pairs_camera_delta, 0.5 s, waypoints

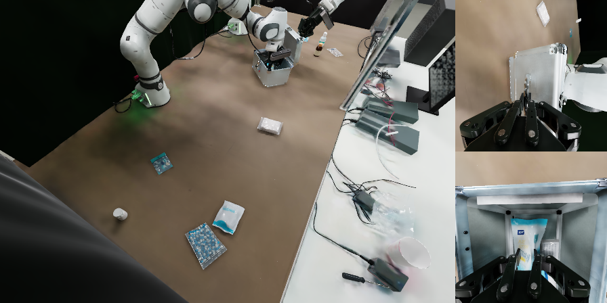R 293 -533 1253, 8 55 83, -95 29 -10, 32. L 411 -676 1130, -66 58 49, -69 -21 -69, 12. Camera 768, 1 -57 -82

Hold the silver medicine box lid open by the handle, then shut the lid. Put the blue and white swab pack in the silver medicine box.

R: position x=+1 y=+1 z=-2 rotation rx=+0.1 ry=+0.2 rz=+0.4 grip=-27 | L: position x=+0 y=-1 z=+4 rotation rx=+0.2 ry=+0.4 rz=+0.3 grip=-12
